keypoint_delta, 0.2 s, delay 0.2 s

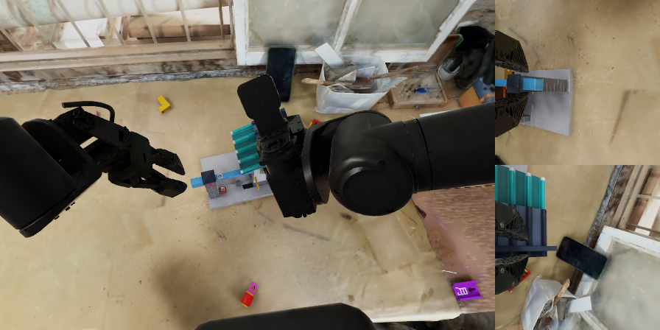R 70 490 308, 6 67 74, 91 -34 23, 19. L -137 557 213, 47 88 8, -24 4 97, 29. Camera 718, 0 91 40, 100 0 0

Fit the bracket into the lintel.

R500500500500500500500500500 L495498502503499495500500511
